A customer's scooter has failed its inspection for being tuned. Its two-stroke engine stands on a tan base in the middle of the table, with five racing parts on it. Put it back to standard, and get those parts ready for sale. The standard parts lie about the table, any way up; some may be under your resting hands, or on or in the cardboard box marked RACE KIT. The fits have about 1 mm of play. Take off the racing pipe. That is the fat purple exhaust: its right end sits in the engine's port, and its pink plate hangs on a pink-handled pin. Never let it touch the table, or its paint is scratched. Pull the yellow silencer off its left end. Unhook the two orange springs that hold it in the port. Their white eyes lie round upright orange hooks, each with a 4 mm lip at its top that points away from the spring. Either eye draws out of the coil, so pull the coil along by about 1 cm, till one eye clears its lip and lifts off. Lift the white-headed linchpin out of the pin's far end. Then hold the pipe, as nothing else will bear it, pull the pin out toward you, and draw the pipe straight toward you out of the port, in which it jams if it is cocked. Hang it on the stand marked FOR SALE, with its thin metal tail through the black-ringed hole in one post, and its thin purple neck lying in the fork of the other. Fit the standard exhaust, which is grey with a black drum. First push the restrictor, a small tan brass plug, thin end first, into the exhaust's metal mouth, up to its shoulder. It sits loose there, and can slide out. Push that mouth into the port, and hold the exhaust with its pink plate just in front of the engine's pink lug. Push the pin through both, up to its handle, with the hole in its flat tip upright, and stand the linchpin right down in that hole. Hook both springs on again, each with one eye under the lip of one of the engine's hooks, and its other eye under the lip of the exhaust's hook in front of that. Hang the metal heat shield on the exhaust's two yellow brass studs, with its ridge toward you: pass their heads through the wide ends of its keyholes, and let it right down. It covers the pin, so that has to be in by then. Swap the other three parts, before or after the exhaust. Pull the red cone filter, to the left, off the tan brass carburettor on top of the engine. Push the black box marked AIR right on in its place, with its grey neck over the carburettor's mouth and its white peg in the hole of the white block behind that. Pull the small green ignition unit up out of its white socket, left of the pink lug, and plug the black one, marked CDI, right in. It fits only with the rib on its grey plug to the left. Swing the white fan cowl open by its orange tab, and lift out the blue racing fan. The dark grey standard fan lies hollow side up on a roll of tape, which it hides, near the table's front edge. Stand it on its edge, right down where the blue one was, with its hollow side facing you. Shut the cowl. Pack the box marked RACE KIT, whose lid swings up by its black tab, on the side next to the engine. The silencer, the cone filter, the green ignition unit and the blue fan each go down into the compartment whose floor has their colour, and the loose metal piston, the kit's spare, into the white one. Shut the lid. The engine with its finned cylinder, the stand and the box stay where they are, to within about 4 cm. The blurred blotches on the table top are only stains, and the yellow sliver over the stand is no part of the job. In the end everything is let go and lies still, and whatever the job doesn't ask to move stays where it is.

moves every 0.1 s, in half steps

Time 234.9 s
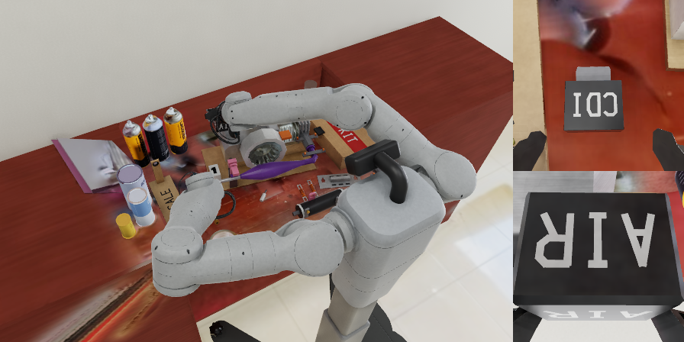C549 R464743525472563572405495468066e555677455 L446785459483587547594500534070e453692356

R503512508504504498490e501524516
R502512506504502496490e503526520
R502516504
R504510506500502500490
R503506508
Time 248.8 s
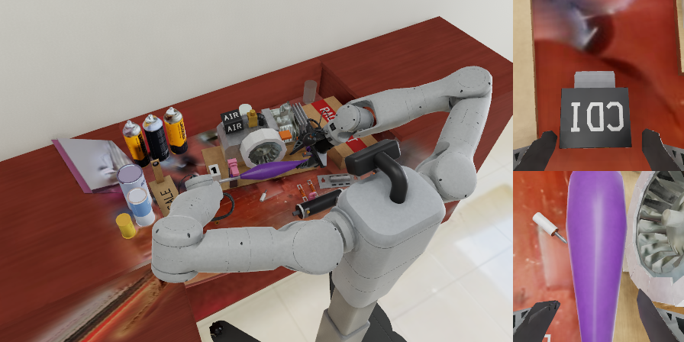C549 R524765487438578508474470592054e640686480 L445791462483586548594500534057e452691363

L497520510
L495522510
L498516506
L500510504
L500506504
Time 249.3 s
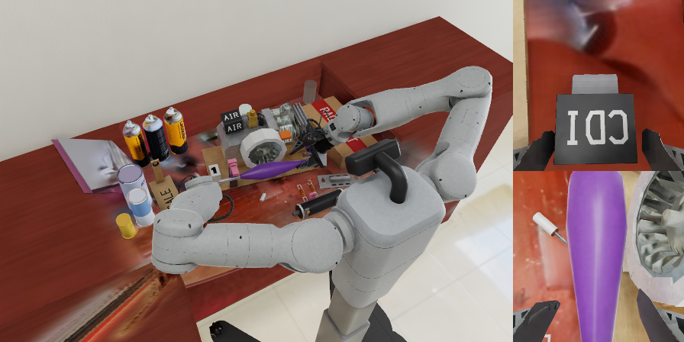C549 R524765487438578508474470592054e640686480 L444794464483586547594500534057e452690368

L500504504500500500460
L500502502500500500460
L500500502500500500460
L500500500500500500460
L500500500500500500460
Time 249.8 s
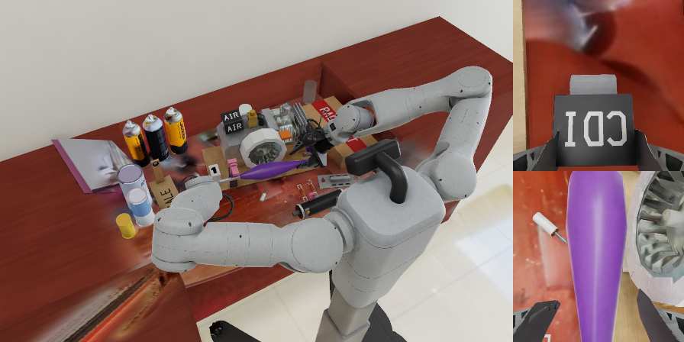C549 R524765487438578508474470592054e640686480 L444794464483586547594500534044e452690368

L500482500
L500466500
L500454502
L500452502
L498470502
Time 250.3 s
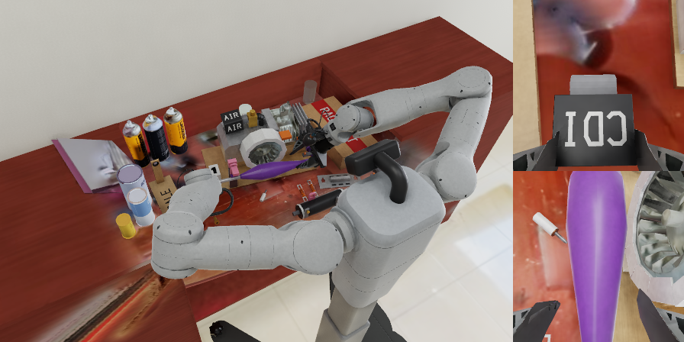C549 R524765487438578508474470592054e640686480 L444787464483587547594501534044e452689364

L498488504
hold
hold
L528502506500506500490e500496508
L599504520500526504490e500484534
L687512526500548506490e504472564
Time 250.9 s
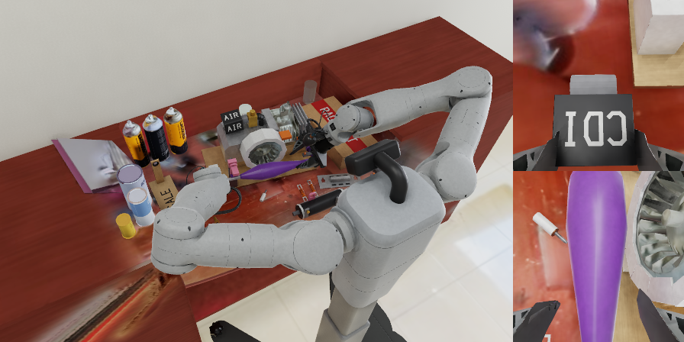C549 R524765487438578508474470592054e640686480 L457786467486586550597502523044e453687368

L750518508498562504490e509468587
L768522471496566498490e514472593
L736518445496558494490e517480583
L652512447496538496490e513488555
L564506474498516498490e506496524
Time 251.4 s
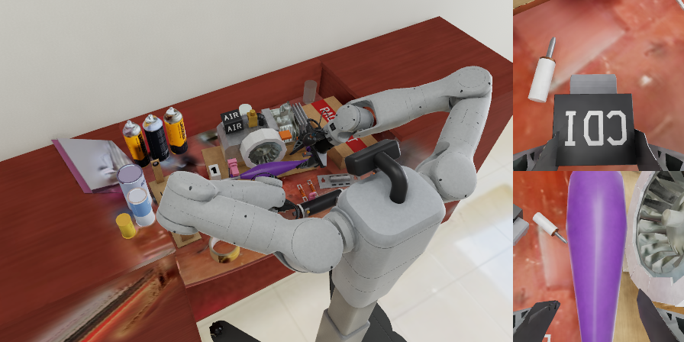C549 R524765487438578508474470592054e640686480 L507789460510587549598500480044e455682385

L514502495
hold
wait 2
L502512500
L502522500
L500528498
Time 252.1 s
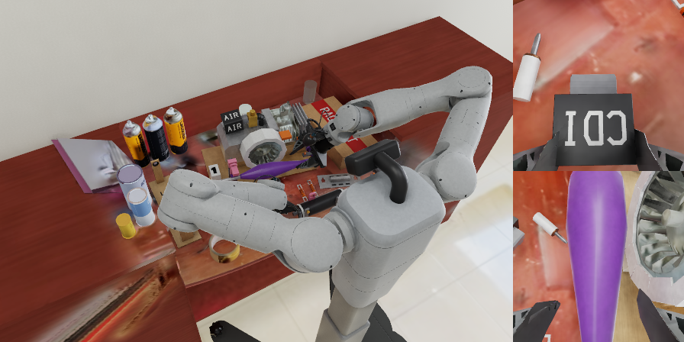C549 R524765487438578508474470592054e640686480 L509792460510586550598500479044e456683388

L498520498
L498512498
L500508500
L500504500502500500514
L500502500502500500509
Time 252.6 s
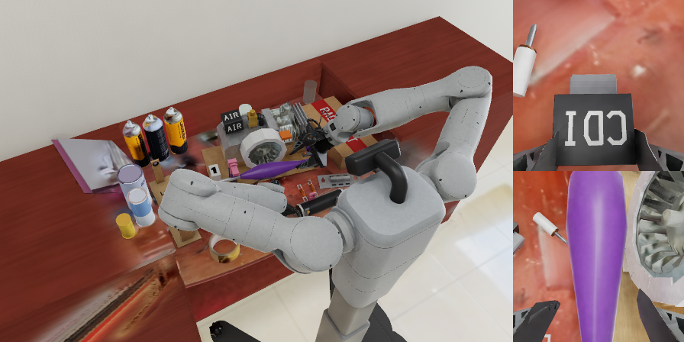C549 R524765487438578508474470592054e640686480 L509794460510586550598500479044e456684389

L498500500500500500507
L500500498
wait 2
L500500500514500497500
L500500500528500494500
L499508490531498492500
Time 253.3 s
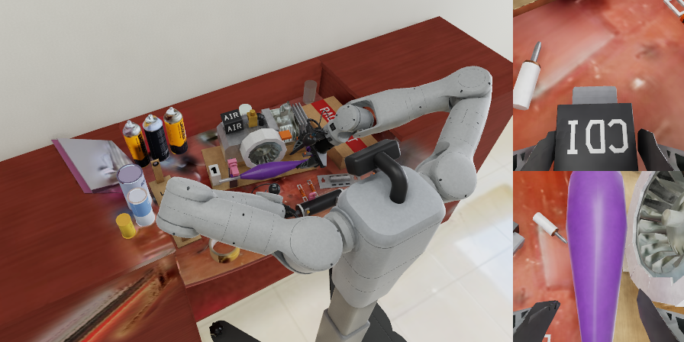C549 R524765487438578508474470592054e640686480 L509793461513577562598502478052e454688386

L499508490531498492500
L499508488529498490500
L499508490531498490500
L495510492531498492500e496536506
L497512490529498492500e499536522
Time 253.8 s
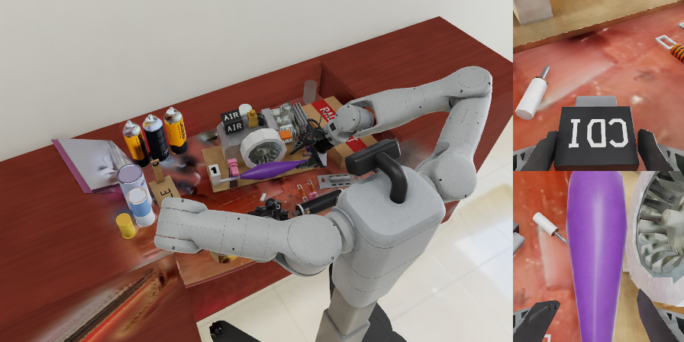C549 R524765487438578508474470592054e640686480 L509792461517552583598500479052e451698381

L501512490528502494500
L503512490530502494500
L499514490520500495500e506536532
L500514492508498497500e508516539
L506508496502502500460
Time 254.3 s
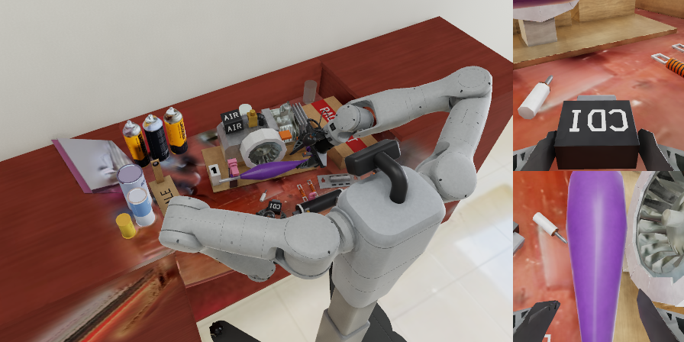C549 R524765487438578508474470592054e640686480 L509793460519535592598500479048e452706387

L502504498500502500460
L500502500500500500460
L500502500500500500460
L500502500500500500460
L500484498
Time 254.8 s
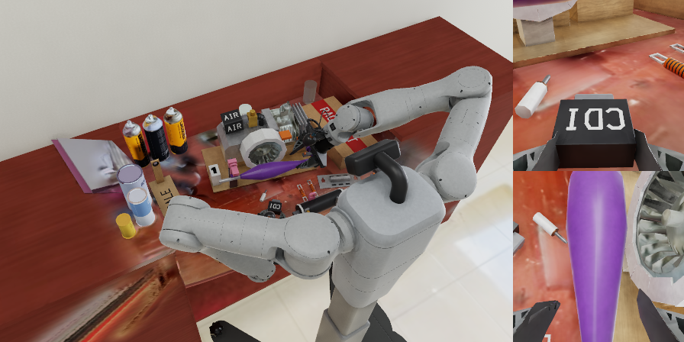C549 R524765487438578508474470592054e640686480 L509793460520534592598500479044e452706388

L500468498
L498454502
L496452504e501456488
L496470504e502470498
L498486504
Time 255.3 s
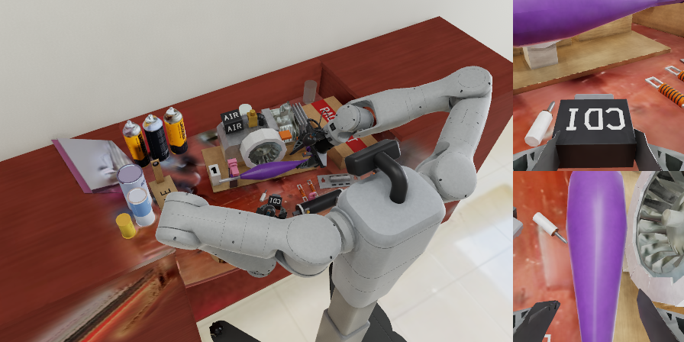C549 R524765487438578508474470592054e640686480 L509785460520535592598500479044e452698385

hold
hold
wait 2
L502500502500504502490e502498504
L505498508502510506490e501490508
L509494515503520510490e505480512
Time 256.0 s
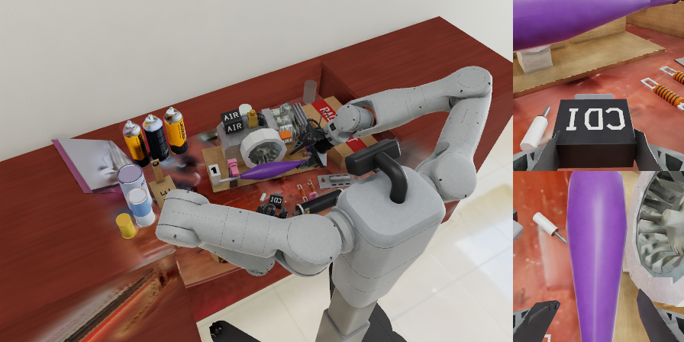C549 R524765487438578508474470592054e640686480 L510785461524535591596502474044e452696386

L509494521505530516490e507470516
L503494522507538522490e511460521
L497496522504544528490e515450523
L485496519502546534490e521440521
L471496516500546538490e525434520
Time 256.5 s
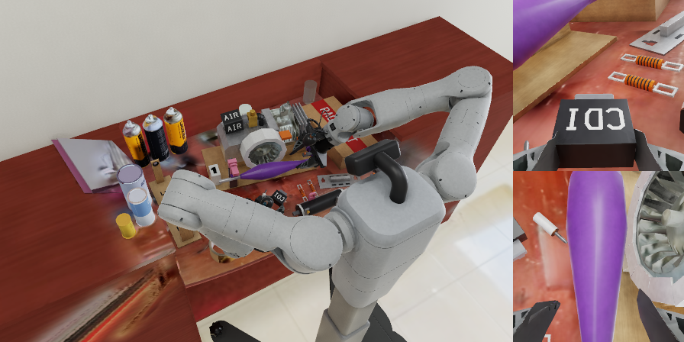C549 R524765487438578508474470592054e640686480 L511784464548541577577522440044e456685391

L453498511497546542490e529432516
L433494508493544546490e533428512
L416490505491540548490e536428506
L402480504489534547490e538430502
L394474499487528547490e540434498
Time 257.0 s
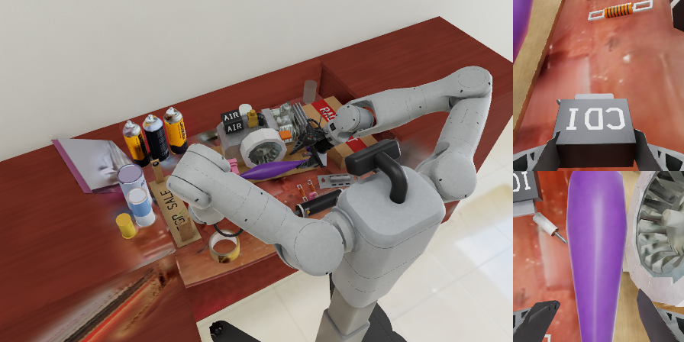C549 R524765487438578508474470592054e640686480 L494783462552568552538536415044e464668393

L394464497487522543490e538440494
L400460496488518537490e535450492
L412460497488512531490e531460492
L430466498492506526490e524470494
L456476499497504516490e514480495
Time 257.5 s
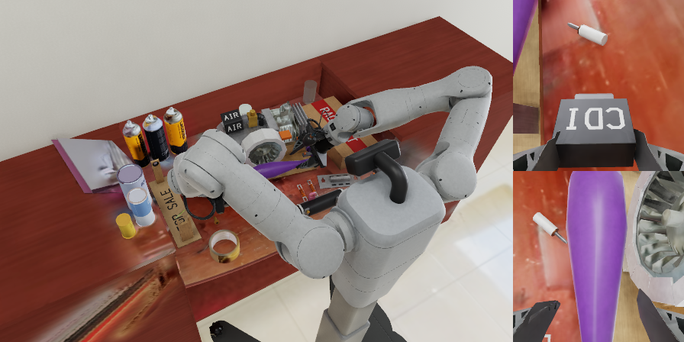C549 R524765487438578508474470592054e640686480 L474776460538584539518535408044e471658392

L480490499498502506490e506492496
L494496502
hold
hold
hold
L486504505498500506490e504500506
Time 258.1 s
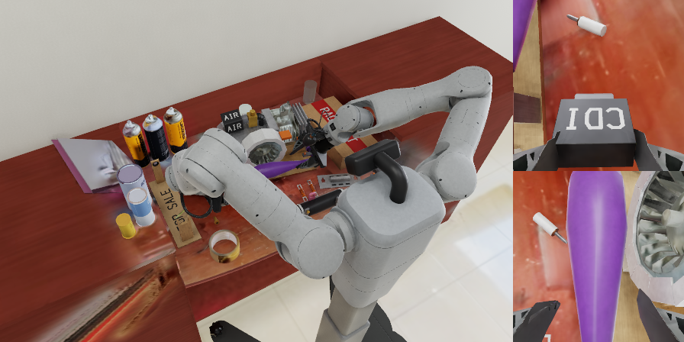C549 R524765487438578508474470592054e640686480 L471775460535586537516534407044e473657393

L455512513489500521490e510500525
L418516525478498539490e523502550
L397508542469498550490e535506574
L394494560466494556490e546514591
L417480579466490556490e554524600
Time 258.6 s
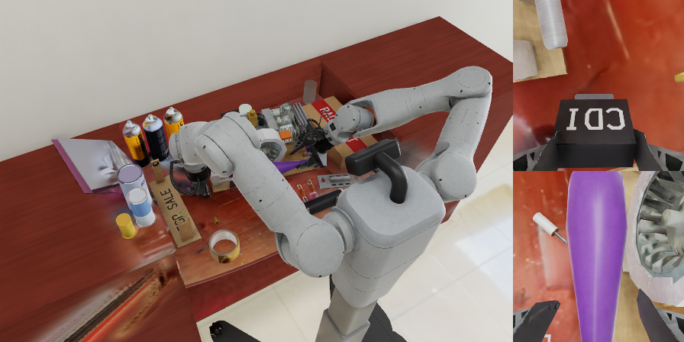C549 R524765487438578508474470592054e640686480 L448775469496599515512515402044e480659407

L456472589471488548490e560534600
L502470594476484539490e564542594
L539476587480482531490e563546582
L567486576487484519490e556544566
L571496556491488511490e545536547
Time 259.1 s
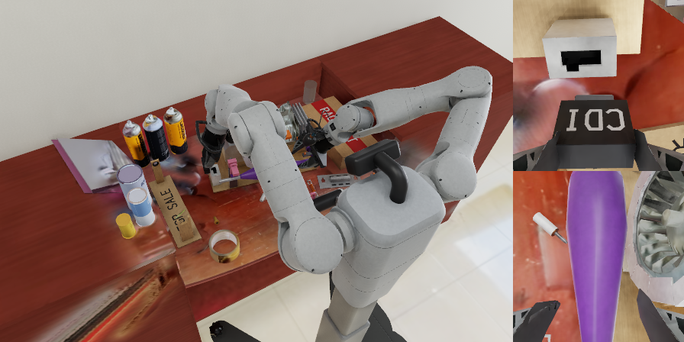C549 R524765487438578508474470592054e640686480 L452768489468594493525501403044e494668426

L548502533496494506490e528522528
L521504513e511508511
hold
hold
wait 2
L500504498
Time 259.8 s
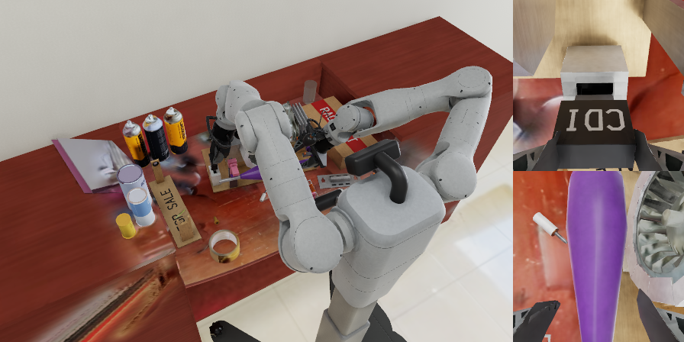C549 R524765487438578508474470592054e640686480 L456768492467594491527501404044e497671430

L500506498
L500506500
L500508500
L500508500500498498490
L500506500
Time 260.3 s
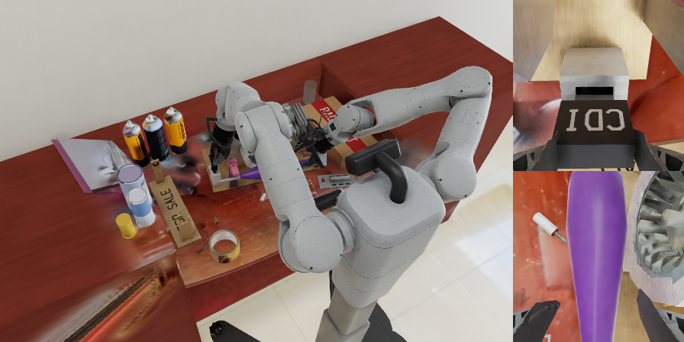C549 R524765487438578508474470592054e640686480 L457770492467594491527500404044e497671430

L500506500
L500506498
L500506500
L500506500
L500508498
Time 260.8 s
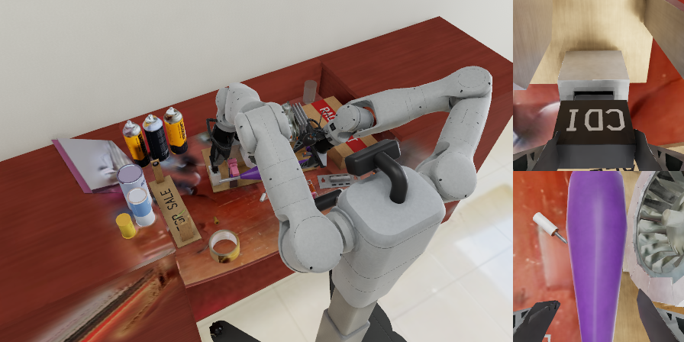C549 R524765487438578508474470592054e640686480 L457771492467594491527500404044e497672430

L500508500
L500508500
L500508498
L500506500
L500508500
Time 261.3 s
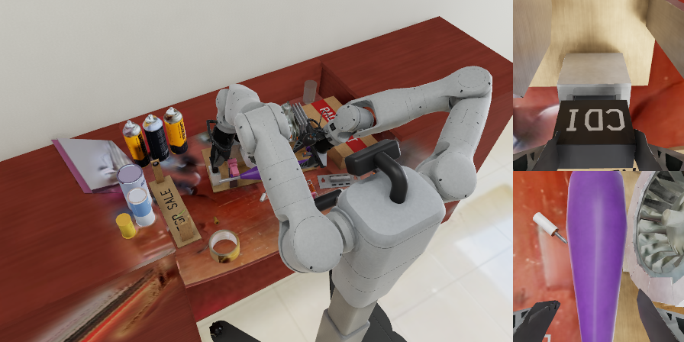C549 R524765487438578508474470592054e640686480 L457772492467594491527500404044e497673431

L500508500
L500508500
L498506500
L500506500
L500506500
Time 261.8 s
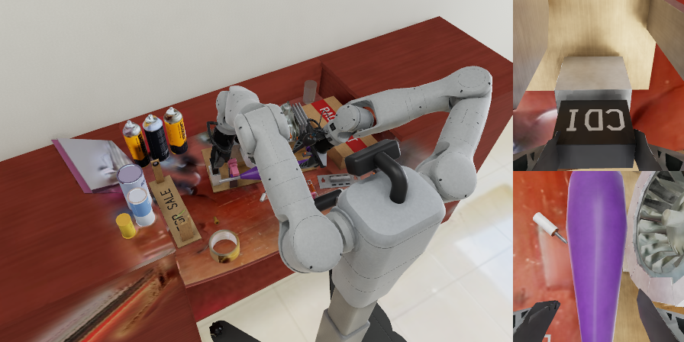C549 R524765487438578508474470592054e640686480 L457774492467594491527500404044e496673431

L498506500
L498506500
L500504500
L500506500
L500508500
L500510498
L500510498
L500510500
L500500500
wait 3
L500500500500500500514
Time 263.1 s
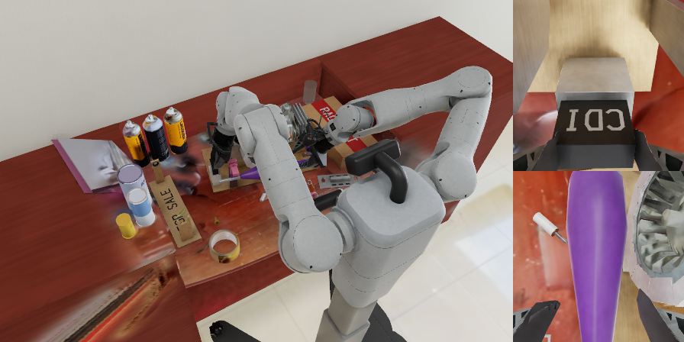C549 R524765487438578508474470592054e640686480 L457775492467594491528500404044e496674431

L500500500500500500512
L500500500500500500511
hold
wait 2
L510472503
L520442505
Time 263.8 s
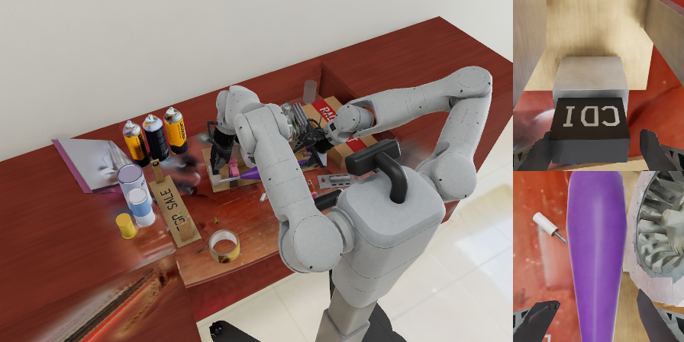C549 R524765487438578508474470592054e640686480 L458772491467594490528500404055e497673431

L517434509
L510444507
L504470502
L504488502
hold
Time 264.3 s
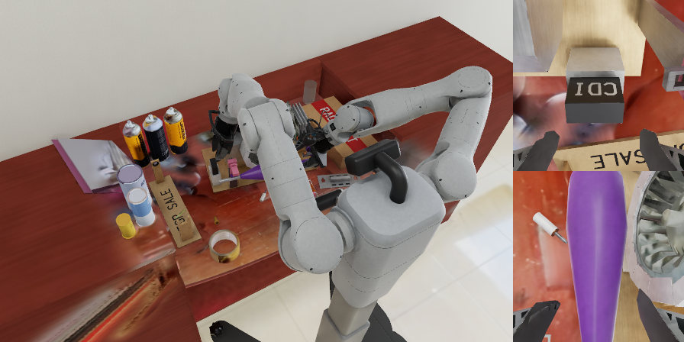C549 R524765487438578508474470592054e640686480 L459763493467594491528501404055e499668429

hold
R494508502
R488514501
R486518501
R488516501
R488514501
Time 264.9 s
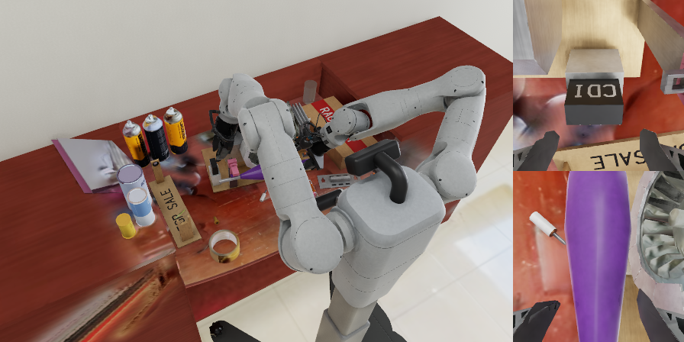C549 R521768488438578508474470592054e636686481 L459763493467594491528500404055e499668429

R488512501
R490510501
R492510501
R492506501
R494506502
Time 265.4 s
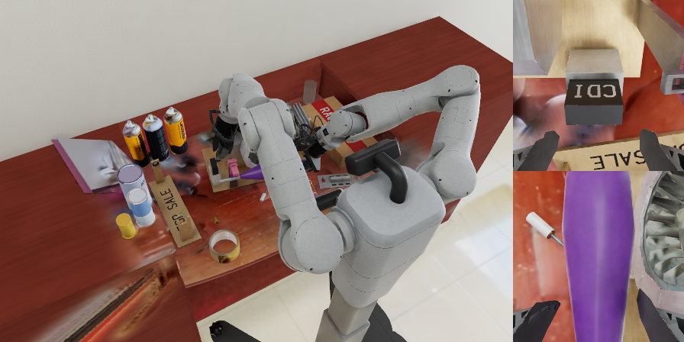C549 R519771488438578508474470592054e634687483 L459763493467594491528500404055e499668429

R494506502
R494508500
R494506500
R494504502
R494504502
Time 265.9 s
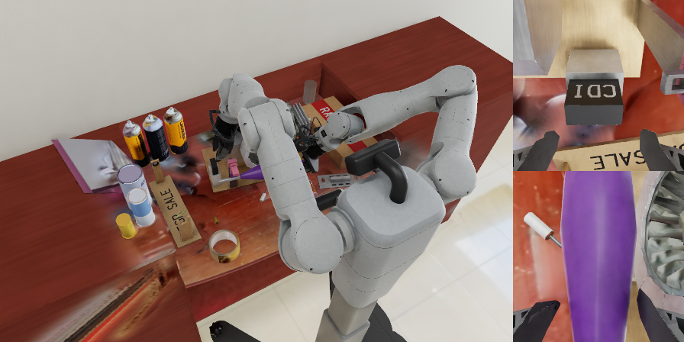C549 R518772488438578508474470592054e632687483 L459763493467594491528500404055e499668429

R494504502
R496504500
R496504502
R496504502e488490501
R494504502e488490501
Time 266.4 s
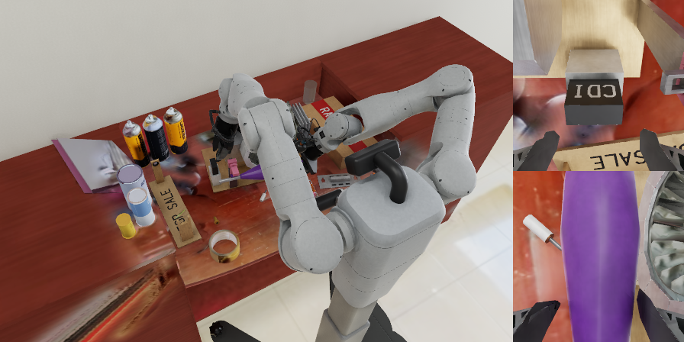C549 R517773488438578508474470592054e630687484 L459763493467594491528500404055e499668429

R498504504
R498504502
R496506502
R496506502
R498504502
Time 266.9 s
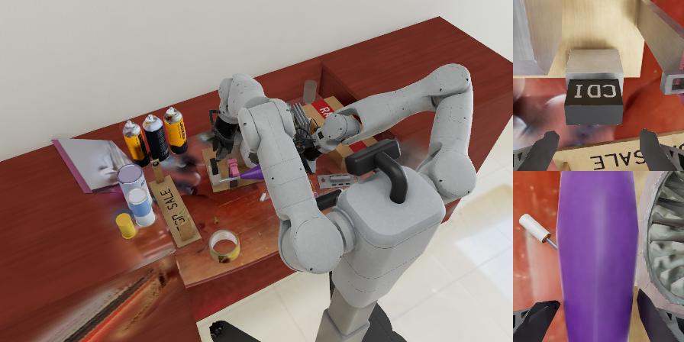C549 R516774488438578508474470592054e629687484 L459763493467594491528500404055e499668429

R498502500498500500460
R500502500498500500460
R500502500500500500460
R500502500500500500461
R500502500500500500461
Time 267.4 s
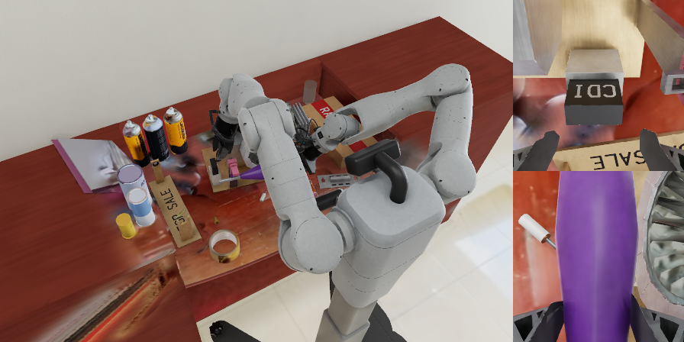C549 R516774488438578508474470592040e629687484 L459763493467594491528500404055e499668429

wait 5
L494498502500502502500e500498500
L482492505502510506500e498494496
L465484510505520512500e497484490
L455474513505528516500e495476482
L449464517505536518500e495472478
L451458521507542518500e494466472
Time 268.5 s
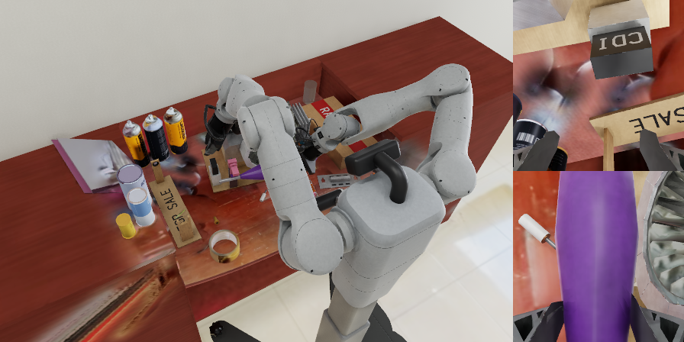C549 R516774488438578508474470592040e629687484 L450757497454589505502506400055e499663425

L457456519505548518500e494462466
L471458518503554516500e494458462
L491462513499560512500e497458458
L510468503496562508500e497456454
L527476492494560504500e497458450
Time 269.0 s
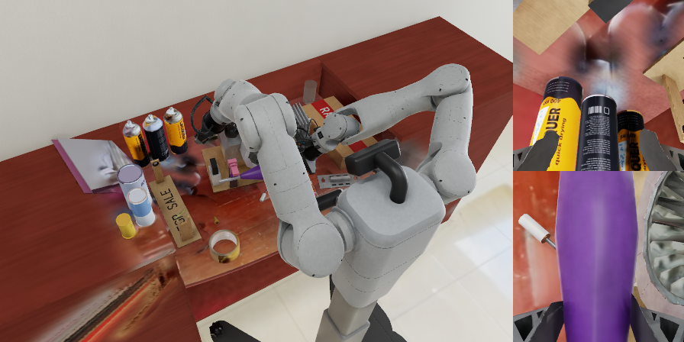C549 R516774488438578508474470592040e629687484 L448749501454584530449503414055e498653416

L544486477490560497500e497460448
L556494463486558495500e499462448
L561500448484554493500e499466448
L568508436483550489500e499470450
L565510426481544489500e501474452
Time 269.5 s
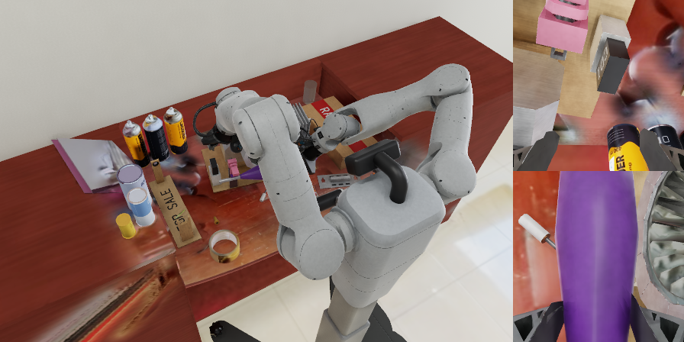C549 R516774488438578508474470592040e629687484 L465750489478591535413498451055e498645404

L559510424481536489500e501478456
L551508427481530489500e500482462
L542506436485524491500e500486468
L529504452488516493500e499490476
L516502471492510496500e499494486
